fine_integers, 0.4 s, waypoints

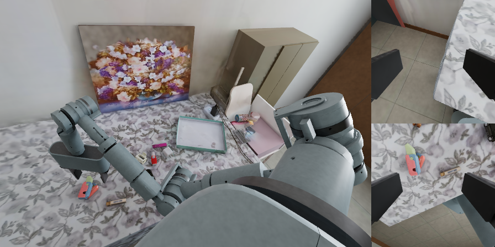R 485 -85 203, 0 0 -100, -78 -62 0, 88. L 526 399 109, 69 0 -73, 0 -100 0, 88. Base. Head -48 52. Camera 106 -43 862, 37 -56 -74, -72 -67 15
48457,-8517,20335,28279,-13652,-50,8761,52627,39920,10914,-29170,51,-11596,8800,0,0,0,-8371,9062

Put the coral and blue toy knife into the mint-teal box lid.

49800,-7286,16479,28331,-13618,-179,7781,52642,39904,10928,-29177,41,-11603,8699,-25,2,0,-8357,9062
